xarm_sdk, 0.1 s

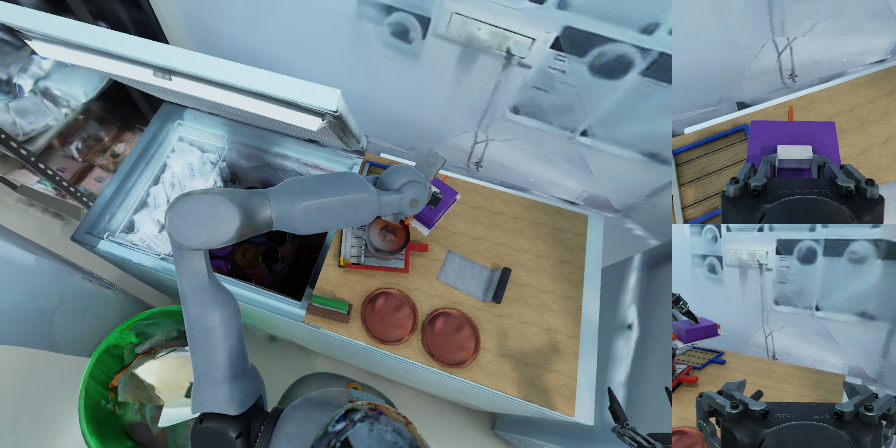R 297 -472 312, 91 31 -27, 33 -94 2, 103. L 628 -20 236, 55 -24 -80, -39 -92 1, 36. Camera 104 57 1068, 39 14 -91, 33 -95 0
right.set_servo_cartesian([297.0, -472.0, 311.8, 175.9, -74.1, 23.2])
right.set_gripper_position(850)
left.set_servo_cartesian([627.5, -19.7, 235.8, 179.2, -36.9, -22.6])
left.set_gripper_position(296)

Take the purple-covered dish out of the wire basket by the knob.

left.set_servo_cartesian([649.3, -47.4, 231.2, 178.7, -37.9, -24.3])
left.set_gripper_position(0)
